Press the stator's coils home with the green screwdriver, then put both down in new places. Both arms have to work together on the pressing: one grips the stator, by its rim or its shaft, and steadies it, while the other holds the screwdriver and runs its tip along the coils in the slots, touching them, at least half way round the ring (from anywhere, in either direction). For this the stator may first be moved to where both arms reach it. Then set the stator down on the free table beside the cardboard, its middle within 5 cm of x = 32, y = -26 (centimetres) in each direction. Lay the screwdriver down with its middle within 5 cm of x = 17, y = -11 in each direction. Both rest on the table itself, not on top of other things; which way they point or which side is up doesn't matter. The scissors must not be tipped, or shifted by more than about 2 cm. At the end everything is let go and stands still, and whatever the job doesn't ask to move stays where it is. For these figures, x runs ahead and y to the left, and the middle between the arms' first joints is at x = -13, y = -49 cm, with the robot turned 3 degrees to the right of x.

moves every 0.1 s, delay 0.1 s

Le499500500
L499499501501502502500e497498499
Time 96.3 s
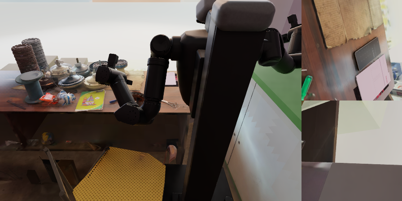C535 R706621603460557572588503547093e681604494 L459655529534557575592498460093e490635418

L498499501501505505500e494497498
L497499501501507507500e491495497
L497499501502509509500e489493496
L497499501502511510500e487492495
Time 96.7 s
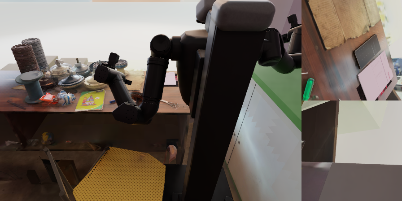C535 R706621603460557572588503547093e681604494 L458654530535558574588506453093e488634418

L498499500502512511500e485490495
L499499500503514513500e484489495
L500500499503516514500e482488495
L502502497502517513500e481486496
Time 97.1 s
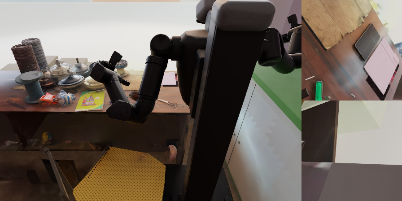C535 R706621603460557572588503547093e681604494 L458653531538561570575524438093e482630416

L503503495502518513500e480485496
L505503494503519514500e481485497
L506504492502520513500e481485498
L507505489502520512500e481484499
